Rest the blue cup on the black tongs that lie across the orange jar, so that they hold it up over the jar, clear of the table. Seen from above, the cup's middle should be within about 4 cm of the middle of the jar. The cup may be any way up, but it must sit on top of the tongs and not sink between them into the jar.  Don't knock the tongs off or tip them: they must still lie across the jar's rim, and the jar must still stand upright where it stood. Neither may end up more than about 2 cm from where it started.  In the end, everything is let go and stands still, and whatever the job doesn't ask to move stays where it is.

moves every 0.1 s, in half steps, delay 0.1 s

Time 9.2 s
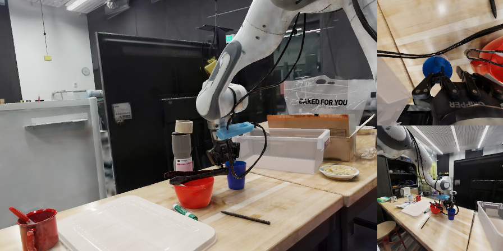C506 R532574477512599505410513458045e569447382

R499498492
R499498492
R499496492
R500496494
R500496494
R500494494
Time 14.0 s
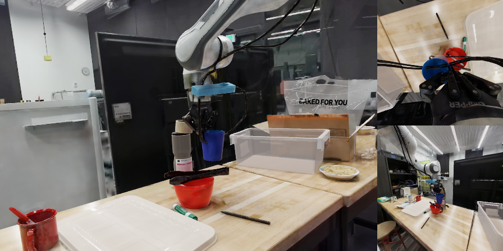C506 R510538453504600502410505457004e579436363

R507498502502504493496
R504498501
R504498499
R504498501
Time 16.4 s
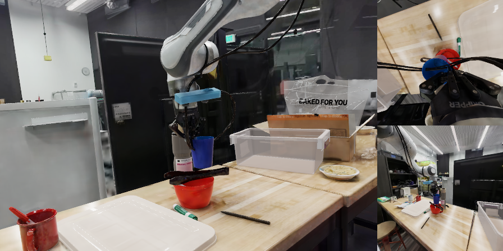C506 R500542447509600502409509459004e573438365

R480526515
R482530514
R482532514
R483528512
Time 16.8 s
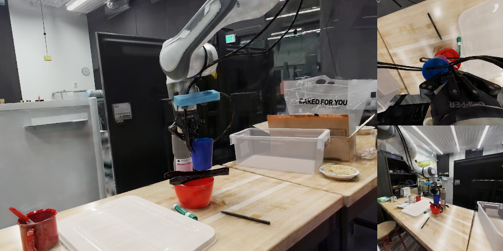C506 R499545447510600502409510459004e572438365

R485524511
R485518511
R485514511
R487514511
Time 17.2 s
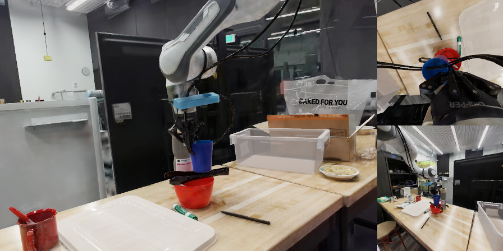C506 R499546448510600502409510459004e572439366

R487512511
R487514511
R487514511
R487514511
R487512511
R487514511
R488512508
R489512506
R489510506
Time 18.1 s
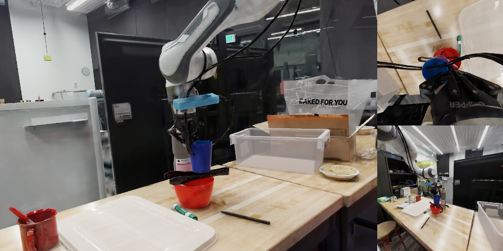C506 R499546448509600503409509459004e571439366

R491508505
R491508505
R491508505
R491508505
R491508505
R491508505
R495508504
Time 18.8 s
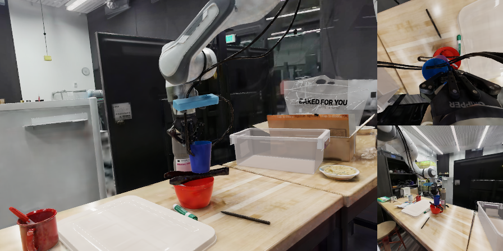C506 R498547449508600504409509459004e571439366

R496504501
hold
hold
hold
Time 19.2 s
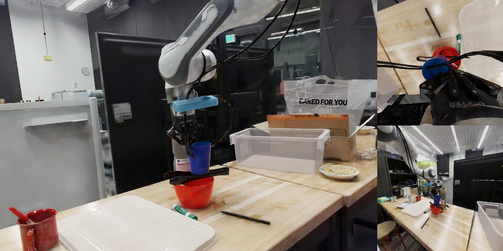C506 R497548449508600504409509459004e571439367

R499500503499500503532
R499500503499500503532
R500500500498500501530
R499500498498500501520
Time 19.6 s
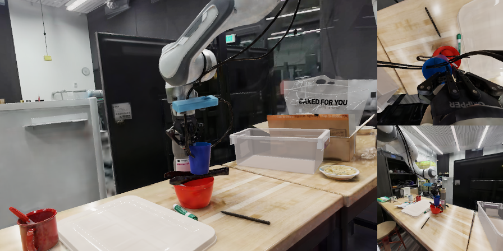C506 R498548449508600504409509459025e571439367

R497500499498500501511
hold
hold
hold
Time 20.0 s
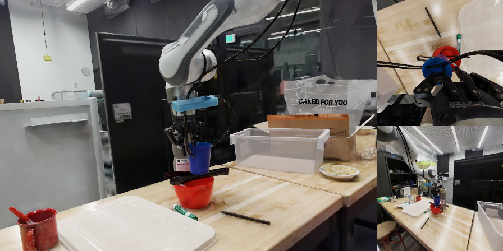C506 R498548449508600504409509459036e571439367

hold
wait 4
R497458497
R494416496
R493372492
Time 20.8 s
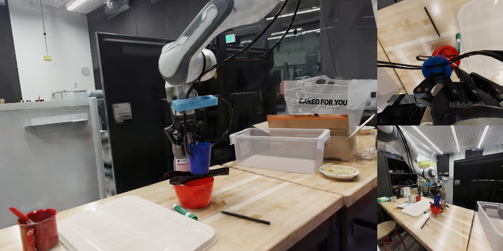C506 R496545450507600504409508459036e571439366

R494340487
R501374485
R505420484
R510468486
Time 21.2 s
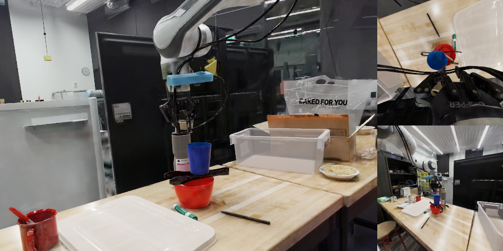C506 R494526450506600504409507459036e574438364

R511496488
R511502488
R509502489
R509502489
R509502489
R509502489
R510502491
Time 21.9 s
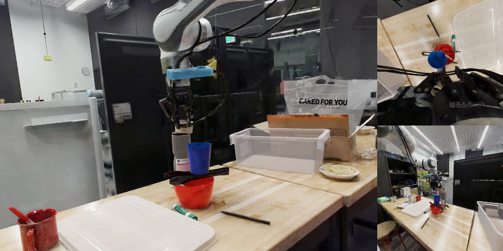C506 R495525449507600504409508459036e574437364

R508500491
R506500494
R504500494
R504500494
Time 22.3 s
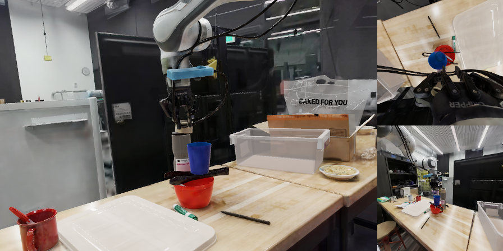C506 R495525449508600503409508459036e574437364

R504500494
R504500494
R503498495
R503498497
R504496499
R504496499
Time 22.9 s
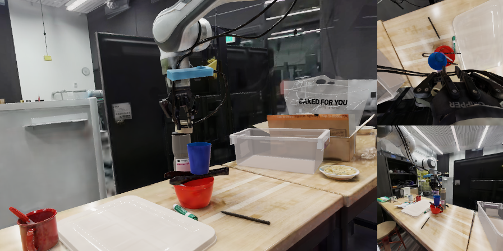C506 R495526448508600503409508459036e574437364

R504496499
R504496499
R504496499
R504496499
R504496501
R504496501
R504498499
R504498499
hold
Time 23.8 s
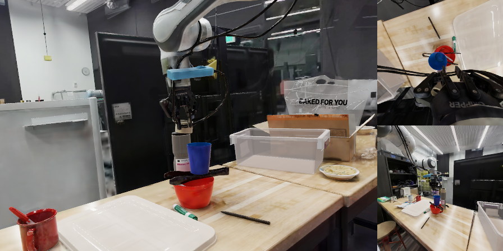C506 R495525448508600503409508459036e574437364

hold
hold
hold
hold
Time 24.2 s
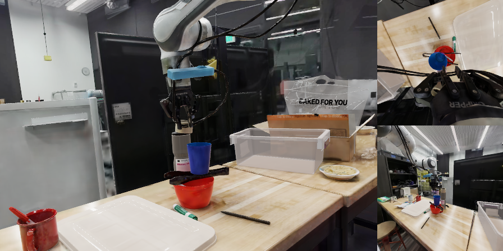C506 R496525448508600503409508459036e574437363

done
